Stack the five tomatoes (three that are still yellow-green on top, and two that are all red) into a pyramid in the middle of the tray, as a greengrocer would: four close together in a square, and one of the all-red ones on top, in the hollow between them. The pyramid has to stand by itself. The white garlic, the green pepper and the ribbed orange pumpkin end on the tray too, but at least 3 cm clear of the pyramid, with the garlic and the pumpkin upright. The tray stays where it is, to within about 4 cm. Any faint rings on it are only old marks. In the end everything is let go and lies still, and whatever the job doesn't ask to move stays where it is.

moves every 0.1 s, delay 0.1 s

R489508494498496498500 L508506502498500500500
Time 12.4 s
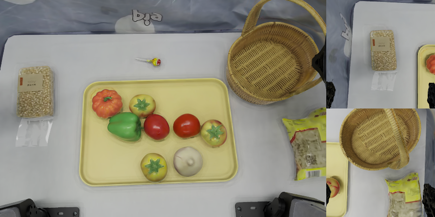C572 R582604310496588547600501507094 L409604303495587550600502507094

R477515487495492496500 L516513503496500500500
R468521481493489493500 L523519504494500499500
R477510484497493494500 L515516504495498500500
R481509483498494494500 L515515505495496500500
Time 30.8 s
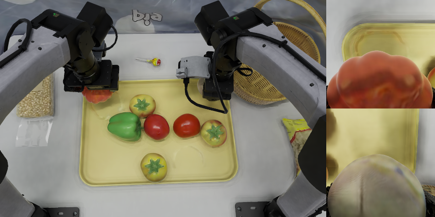C572 R534659320500600500506500600071 L458660317500600501600500504082

R507506501 L496505497
R507506501 L497505496
R507506501 L497505497
R506505501 L497505497
R504503500 L497505496
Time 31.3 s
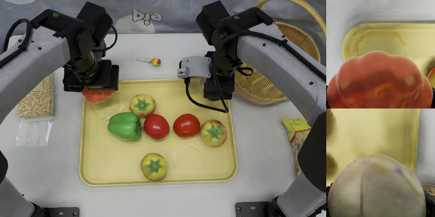C572 R535660320500600499506501600071 L458660317500600501600500504082

R502502499 L497505497
L497505497
L497505497
L497505497
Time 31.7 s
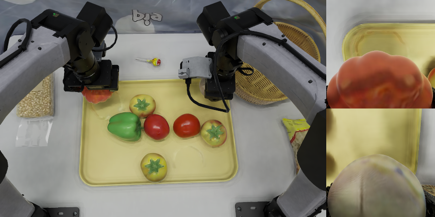C572 R536661320501600499506501600071 L458660317500600501600500504082

L497505497
L497505497
L498504498
L499502499
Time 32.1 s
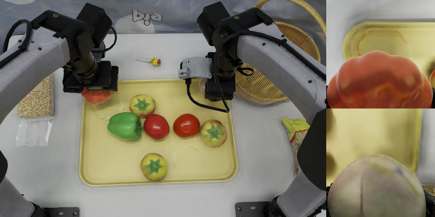C572 R536661320501600499506501600071 L457661317499600500600501504082

hold
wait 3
R501511501 L499513499
R501520501 L499521500
R501525502 L499526500
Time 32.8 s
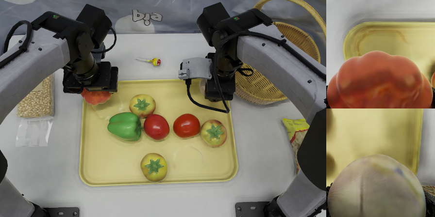C572 R536662319501600498506502600071 L457663316499600499600501504082

R500518504 L500518503
R498514506 L502515505
R498512506 L502512505
R498513504 L501513503
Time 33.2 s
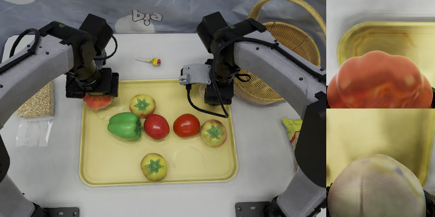C572 R537669319501600498506502600071 L457669316499600499600501504082

R499513503 L501513502
R499512503 L501512502
R498510504 L501511502
R499510503 L500511501
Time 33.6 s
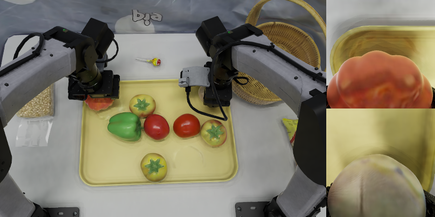C572 R537673319501600498506502600071 L457673316499600499600501504082

R499510503 L500510501
R499507502 L500507502
R499504502 L501504502
R499504502 L501503501
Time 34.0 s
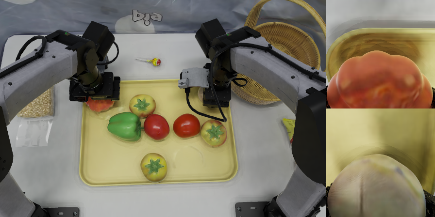C572 R537674319501600498506502600071 L457675316499600499600501504082

R499504502 L500503500
R499504502 L500503500
R499504502 L500503500
R499504502 L500503500
R500504501 L500503500
R500504501 L500503500
R500504501 L500503500
R500504501 L500502500
R500504501 L500502500
R500504501 L500502500
R500504501 L500502500
R500504501 L500502500
R500504501 L500502500
R500504501500500499523 L500502500500500501514
R500504501500500499523 L500502500500500501513
R500502500500500500515 L500502500500500501509
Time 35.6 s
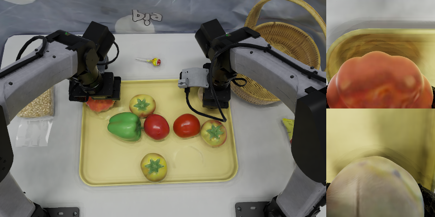C572 R536675320501600499506501600086 L457675317500600499600500504089

R500497499 L500498499
R499494499 L500496499
R500494499 L500496498
R500489499 L500481498
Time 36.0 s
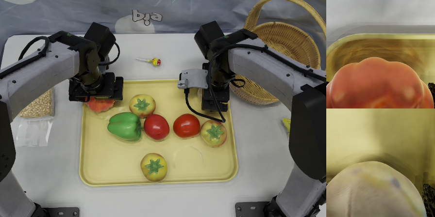C572 R536677320501600499506501600094 L457676317500600499600500504094

R500485499 L500466498
R500481499 L500451498
R500466499 L501434497500507500500
R500452499 L502423493501514500500
R500437499 L507421480500520500500
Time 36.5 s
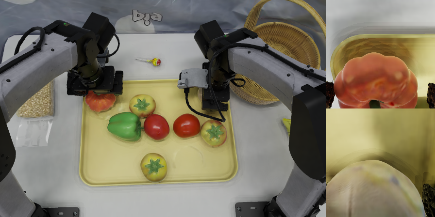C572 R536675321501600498506502600094 L458668319500600499600500502094

R502428495 L511422469500524501500
R506425490 L518437457499525501500
R510426485 L523451451499525501500
R512437482 L519463455499521501500
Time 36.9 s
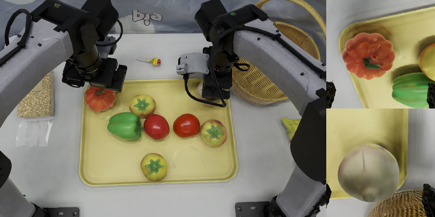C572 R535658324500600500506500600094 L464652313500600500597500478094

R517445478497500499500 L519474457500519501500
R520452477 L517482459500518500500
R521455477 L516487459500517500500
R516460480 L510486470501512500500
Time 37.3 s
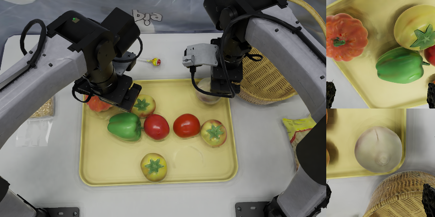C572 R538651322501600498506502600094 L471650305499600498592501461094

R511465483 L506490479502509499500
R509471485 L503494485503507498500
R509474486 L503497486503507498500
R509474487 L506495490505507497500
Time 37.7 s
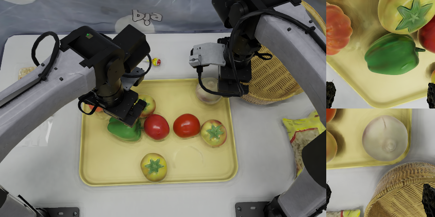C572 R541647320501600496506504600094 L473653298496600495588501453094

R508475486 L508492493506506496500
R507477485 L507490495506506496500
R507478485 L507489495505505496500
R508479484 L506489495505505496500
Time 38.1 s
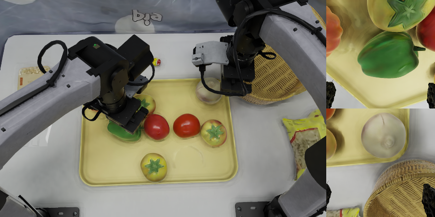C572 R542646320501600498506502600094 L474657297496600495586501449094

R509480484 L506490494505505496500
R508480484 L505489494505504497500
R507480484 L505485495505503497500
R505481485 L504482497505503496500
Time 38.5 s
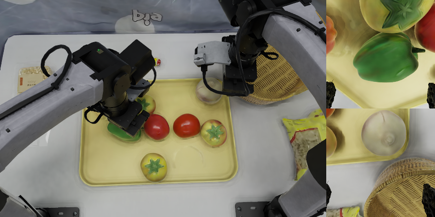C572 R543646320500600498506502600094 L475659296496600495585501447094

R505481485 L503482497505502496500
R505481485 L502482497505502497500
R505481485 L502482496504502497500
R505481485 L502482496504502497500
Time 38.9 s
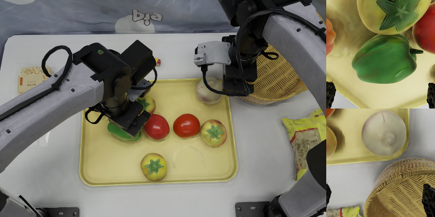C572 R543645320500600498506502600094 L475659296496600496584501446094

R505483486 L502482496504502497500
R503488490 L502482496504501497500
R502496495 L502482496504501497500
L502482496504501497500
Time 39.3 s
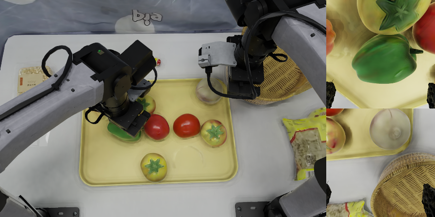C572 R544641317500600499506501600094 L475659296496600496584501446094

L502482496504501497500
L502482496504501497500
L501484497504501497500
L500489497
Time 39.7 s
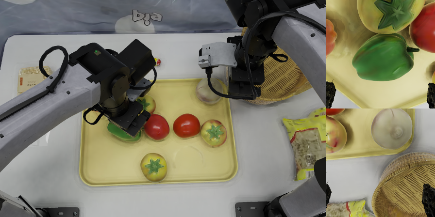C572 R544641316500600498506502600094 L476656296499600498584500446094

L499496497
L499500497
L498501498
L498501498
L498501498
L498501498
L498501498
L498501498
L498501498
L498501498
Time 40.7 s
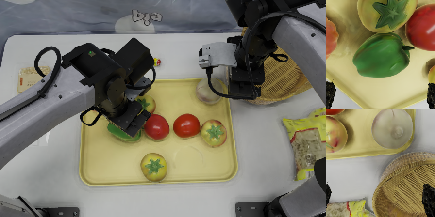C572 R544640316500600498506502600094 L476654296500600500584500445094

L499501498
L499500498
hold
L499500498
L499507498499509501500
L500513498499517501500
L501518499500523501500
L504519503501526499500
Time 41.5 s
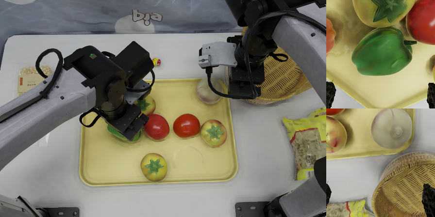C572 R544641317500600498506502600094 L475657293498600497578500437094

L506519507502527498500
L507518508502526498500
L507518509502524498500
L506519508502522498500
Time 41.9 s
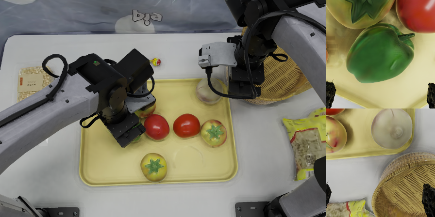C572 R544641317500600498506502600094 L475661293498600498563499422094

L506522508501518499500
L506526507501515499500
L506529508501510499500
L505532507501507499500
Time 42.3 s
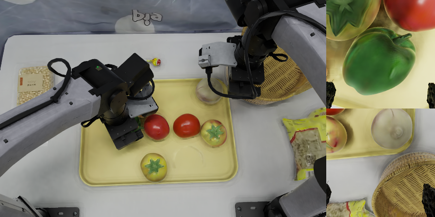C572 R544641317500600498506502600094 L475666293499600498548499412094

L505528508501504500500
L506523509
L506516509502501499495
L505512507501501499495
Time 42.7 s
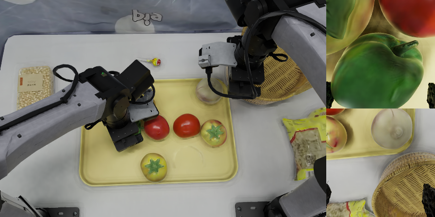C572 R544641317500600498506502600094 L475671293499600499546499411092

L504510506501501500490
L504509506501501500490
L503509505500501500490
L503509505500501500490
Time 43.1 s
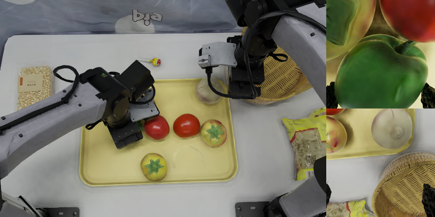C572 R544641317500600498506502600094 L475672294500600499546499411080

L503509505500501500490
L502509505500501501490
L502509505500501501490
L502509505500501501490
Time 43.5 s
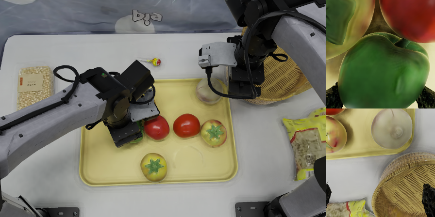C572 R544641317500600498506502600094 L476672294500600499546499411072

L503509505500501500495
L503509505500500500495
R492501494500498500500 L496496501500503500495
R485502489500495500500 L489483497500505501505
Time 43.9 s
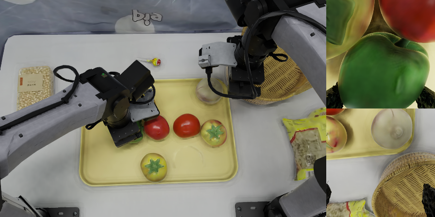C572 R544641317500600498506502600094 L476672294500600499545499411072

R481503485500494500500 L486474495500507501500
R473504479500491500500 L481463490500511500500
R469504475501490500500 L478456487500514500505
R470502476502490501500 L477456488500514500505
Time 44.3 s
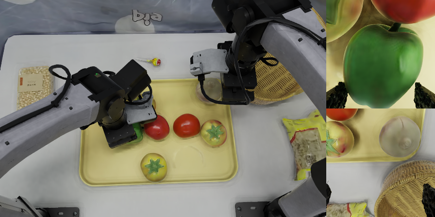C572 R539642313502600496498504600094 L473666291500600499537499407068

R468502476503490502500 L476459482500516501505
R466501476505491503500 L476462477500517501505
R500500500500500500500 L500500500500500500505
R500500500500500500500 L500500500500500500505
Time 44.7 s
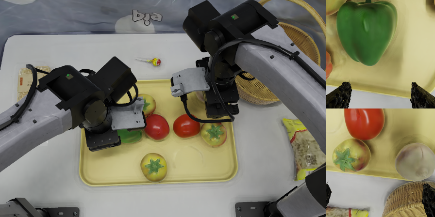C572 R529645304505600494483507598094 L468655286501600501523501403060

R505499504 L502507503499498501505
R498501497 L500500503501499500505
R496501495 L500499503501499499505
R496501495 L500500503501499499505
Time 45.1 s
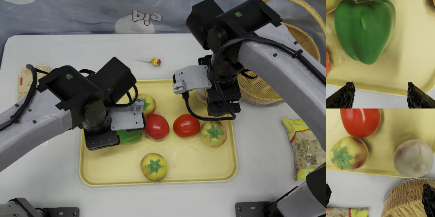C572 R532645307504600494488506599094 L468657287500600500524500403053

R496501495 L500500503501499500505
R496501495 L500500503501499500505
R496501495 L500499503501499500505
R497501496 L500499503501499499505
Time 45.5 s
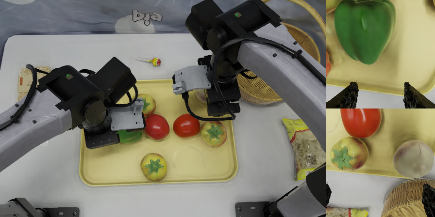C572 R532645306504600494487506599094 L468657287500600500524500403047

R498501497 L500499503501499499505
R500501498 L500499503501499499505
L500500503501499500505
R500501498 L500500503501499500505
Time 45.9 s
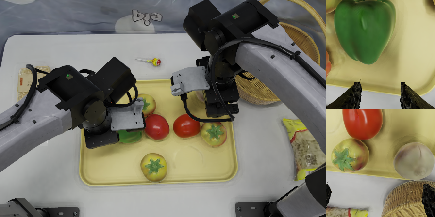C572 R531645306504600494486506599094 L468657287500600500524500403041

L501499503501499500505
L501499503501499499505
L501499503501499499505
L500500503501499499505
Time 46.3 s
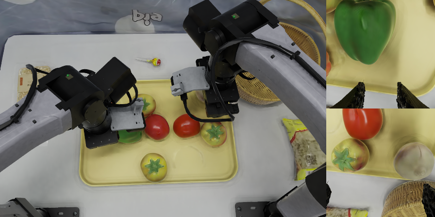C572 R531645306504600494486506599094 L468657287500600500524500403034

L501500503501499500505
L501500502501499500505
L501499502501499500505
L500499503501499499505
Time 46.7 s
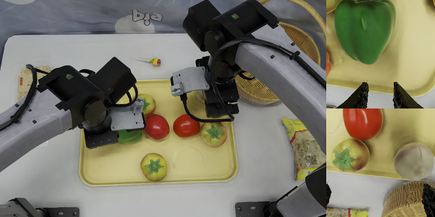C572 R531645306504600494486506599094 L468657287500600500524500403026

L500499503501499499505
L500500503501499499505
L501500502501499500505
L501499502501499500505
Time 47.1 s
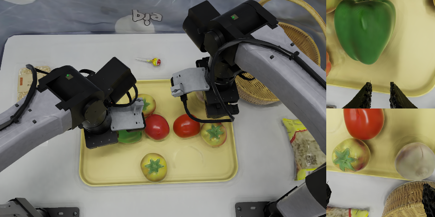C572 R531645306505600494486507599094 L468657287500600500524500403020

L501500502501499500505
L500500503501499499505
L500499503501499499505
L500500503501499499505
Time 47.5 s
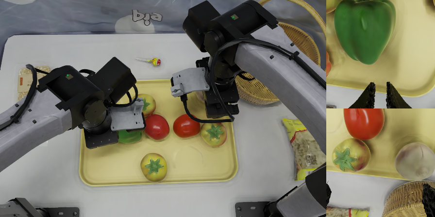C572 R531645306505600494486507599094 L468657287500600500524500403014

L501500502501499500505
L501499502501499500505
L501500503501499500505
L500499503501499499505
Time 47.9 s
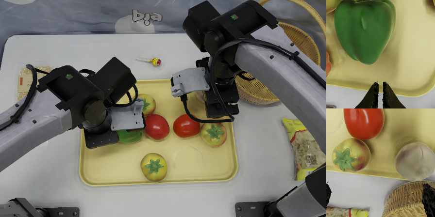C572 R531645306505600494486507599094 L468657287500600500524500403006

L500500503501499499505
L500500503501499499505
L501500502501499500505
L501499502501499500505
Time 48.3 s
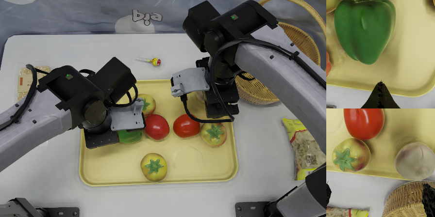C572 R531645306505600494486507599094 L468657287500600500524500403000

L501500502
L500499503
R499499510503507498500 L500499503
R498499519505514495500 L500499503
R497501528508520493500 L500499503
R498504535510524491500 L501499503
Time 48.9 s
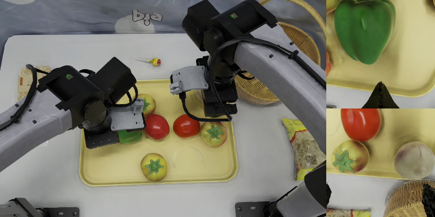C572 R530645308505600496494504600094 L468657287500600500524500403000

R502509532510524490500 L503485504501499499540
R504511531511523491500 L505470505501499499540
R503510528511520492500 L506462506501499499540
R503516528512518494500 L514468512500495500540
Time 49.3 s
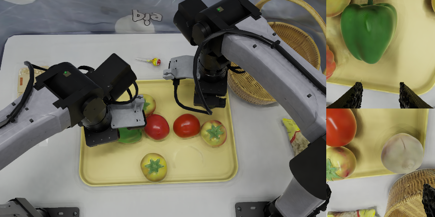C572 R530648313512599498513500599094 L469652289502600502524501403043

R502521527512516494500 L516482514497492503540
R503524525512514495500 L518494514495490504528
R503521520509510495500 L513506508495491504512
R501514517507507497500 L507512502496492503500
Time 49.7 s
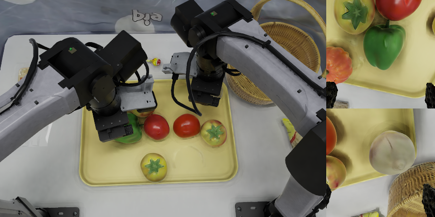C572 R531652316517599503526493596094 L475646295503600503530502405092

R500507516506504498500 L503514500497493502500
R500506513505503498500 L504515501498494502500
R501506512505502497500 L504516501499495502500
R501506512504502497500 L505517502499496501500
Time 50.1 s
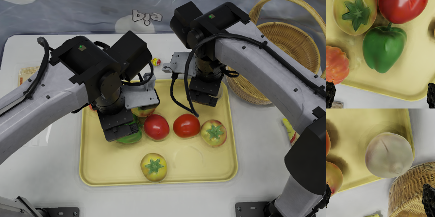C572 R531653318517598504529491595094 L476649295501600501536500407094

R501506511504502497500 L506517502499496501500
R502506511504502497500 L506516503499496500500
R502505511504502497500 L506517503499496501500
R501505511504502497500 L505514502
